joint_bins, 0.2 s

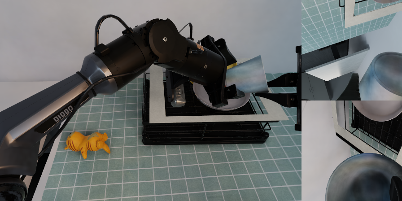R joints 6 61 -57 35 50 69, 283 -188 305, 63 47 -62, -71 1 -71, 9. L joints -45 105 -107 -29 46 -116, 313 -133 313, 25 -79 -56, 93 3 37, 72. Camera 19 34 577, 67 3 -74, 0 -100 -4

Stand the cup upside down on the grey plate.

128 128 128 128 128 128 5 128 128 127 129 128 126 163
